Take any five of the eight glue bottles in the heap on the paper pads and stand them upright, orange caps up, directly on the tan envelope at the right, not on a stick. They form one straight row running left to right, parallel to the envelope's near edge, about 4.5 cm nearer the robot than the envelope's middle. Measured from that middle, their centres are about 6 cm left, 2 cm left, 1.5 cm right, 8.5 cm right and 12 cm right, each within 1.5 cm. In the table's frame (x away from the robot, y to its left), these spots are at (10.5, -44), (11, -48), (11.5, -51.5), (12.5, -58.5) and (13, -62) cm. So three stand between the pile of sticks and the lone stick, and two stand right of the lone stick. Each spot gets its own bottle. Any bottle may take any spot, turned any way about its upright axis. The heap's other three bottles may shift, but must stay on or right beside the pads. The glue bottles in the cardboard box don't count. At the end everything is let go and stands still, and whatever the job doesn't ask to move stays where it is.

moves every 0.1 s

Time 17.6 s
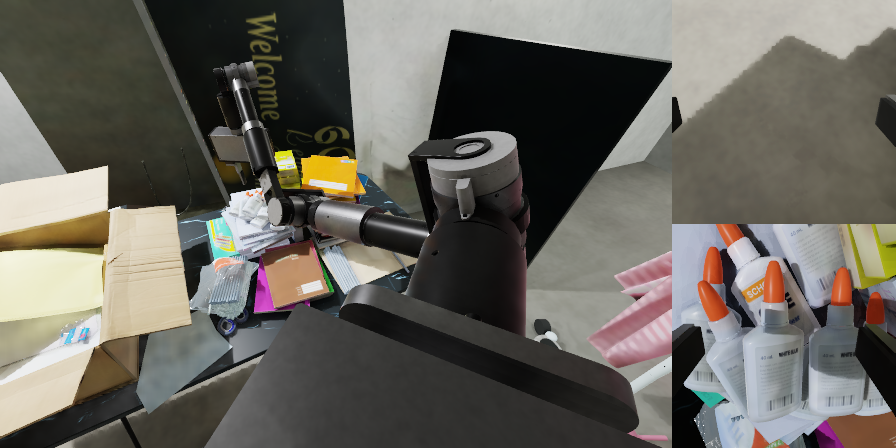C542 R440638448508599507597493479061e473604375 L320761200432566533542499591082e438655157 E434541

hold
hold
R500505501499500500462
R500511501498500501462
R500513501497500501487
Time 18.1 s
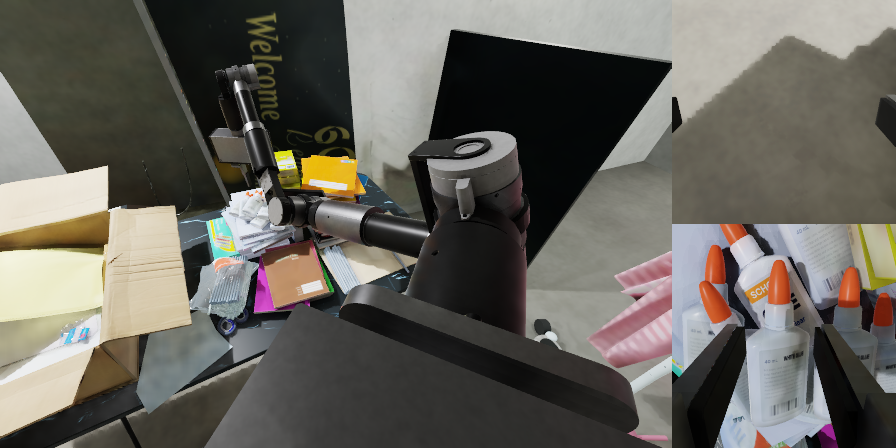C542 R440640448507600505598494479027e474605375 L320761200432566533542499591082e438655157 E434541

R501514501
R501514501
R501513501499501500500
R501513500e507505504
R501513500e508506504
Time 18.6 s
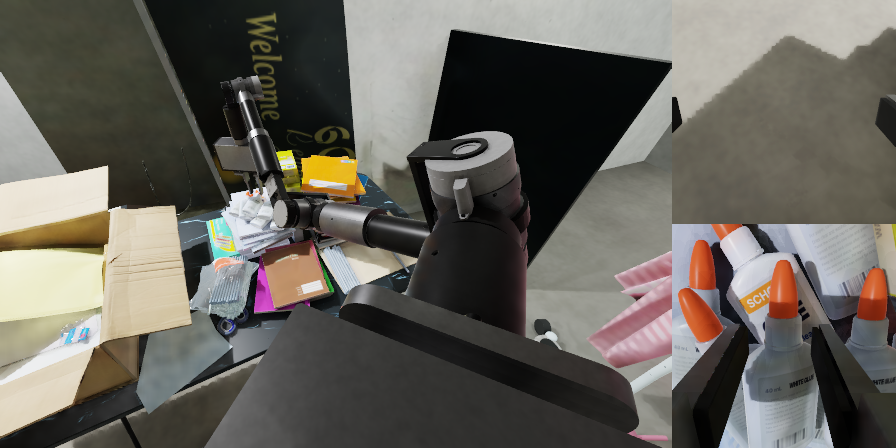C542 R440647448506600503597494478025e476607375 L320761200432566533542499591082e438655157 E434541

R503512501
R502510501
R501508500
R500506500
R500503500499500500476
